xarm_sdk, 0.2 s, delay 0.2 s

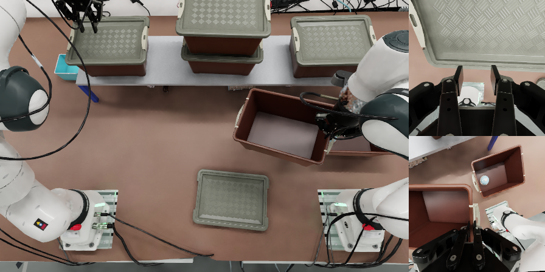R 195 -328 332, -15 -5 -99, -37 -92 10, 11. L 562 433 390, -30 8 -95, -2 -100 -8, 40. Camera -43 32 1036, 32 2 -95, 0 -100 -3
right.set_servo_cartesian([194.8, -328.3, 332.0, 174.1, 6.7, -22.8])
right.set_gripper_position(106)
left.set_servo_cartesian([562.4, 433.0, 390.1, -175.3, 17.3, 0.4])
left.set_gripper_position(387)

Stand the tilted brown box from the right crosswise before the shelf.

right.set_servo_cartesian([257.1, -243.5, 249.4, 180.6, 8.6, -8.4])
right.set_gripper_position(0)
left.set_servo_cartesian([562.7, 433.3, 390.2, -175.3, 17.3, 0.4])
left.set_gripper_position(384)
